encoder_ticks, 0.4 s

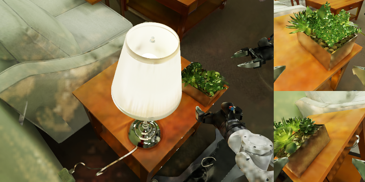R joints -25 -58 85 47 3 -44 83, 437 -247 110, 57 76 -32, 65 -65 -39, 107. L joints 123 -68 -80 -117 -3 19 -19, 355 74 125, 69 -50 -53, -58 -81 1, 108. Camera 239 580 849, 43 -37 -82, -65 -76 0
1764,1384,3015,2581,2086,1547,2988,107,3453,1279,1136,720,2015,2269,1836,108

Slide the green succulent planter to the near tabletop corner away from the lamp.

1764,1387,3014,2582,2086,1547,2988,108,3453,1280,1135,720,2015,2269,1836,109
